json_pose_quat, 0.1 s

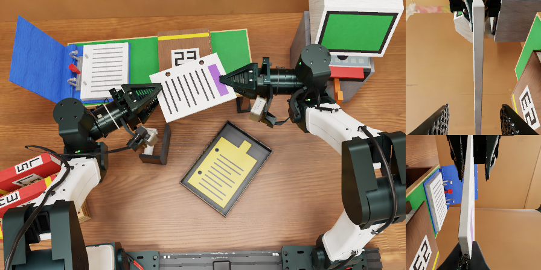R 380 -25 256, 6 100 0, 0 0 100, 4. L 357 126 258, 49 -87 0, 1 0 -100, 40. Camera 16 22 931, 34 1 -94, -3 -100 -2
{"right": {"position": [0.380, -0.025, 0.256], "rotation": [0.020, 0.020, 0.708, 0.706], "gripper": 0.004}, "left": {"position": [0.357, 0.126, 0.258], "rotation": [0.180, -0.175, 0.684, -0.684], "gripper": 0.040}}

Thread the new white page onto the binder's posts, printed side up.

{"right": {"position": [0.379, -0.025, 0.256], "gripper": 0.000}, "left": {"rotation": [0.179, -0.175, 0.685, -0.684], "gripper": 0.000}}
